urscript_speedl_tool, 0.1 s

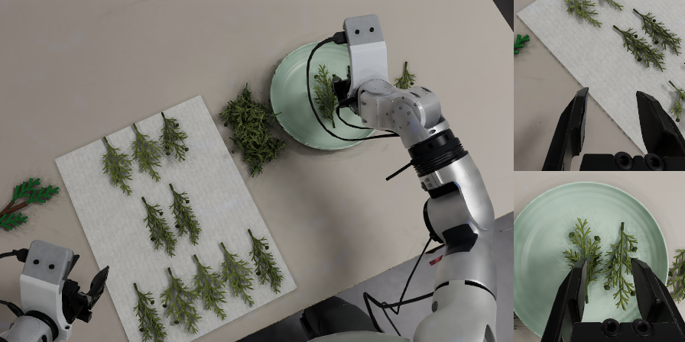R 146 855 411, -11 79 60, 98 1 17, 38. L -235 838 116, 26 67 69, 94 -1 -34, 41. Camera 926, 0 96 29, 100 0 0

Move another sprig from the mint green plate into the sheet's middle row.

speedl(in_tool([-0.008, 0.044, 0.003, -0.10, 0.01, 0.06]), a=5) # right
rq_move(135) # right
speedl(in_tool([0.000, 0.000, 0.000, 0.00, 0.00, 0.00]), a=5) # left
rq_move(123) # left
